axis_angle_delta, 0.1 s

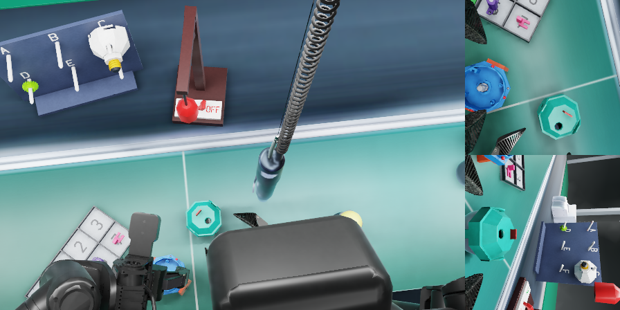R 255 72 56, 71 68 -17, 69 -72 1, 95. L 177 195 110, 26 -7 -96, -25 -97 0, 84. Camera 69 50 1217, 29 -3 -96, -11 -99 0

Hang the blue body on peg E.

right rotation: -0.25 -0.16 0.96 0.1
left position: -1.2 -0.7 0.0; rotation: -0.56 0.76 -0.32 0.3; gripper: 8.4
